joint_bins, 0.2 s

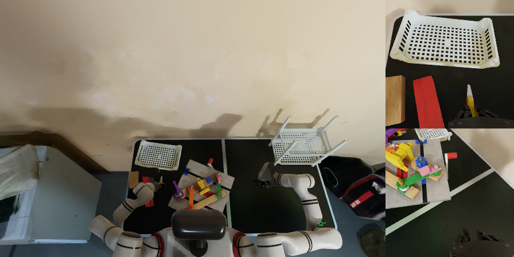R joints 10 70 -88 -91 -98 -79 -232, 343 -334 152, 30 32 -90, 84 -53 9, 21. L joints -16 -96 115 107 149 79 -218, 340 214 53, 35 -9 -93, -8 -99 7, 10. Camera -12 21 1329, 50 0 -87, 0 -100 0

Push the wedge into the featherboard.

128 128 128 128 128 128 128 87 134 130 110 139 113 133 114 0
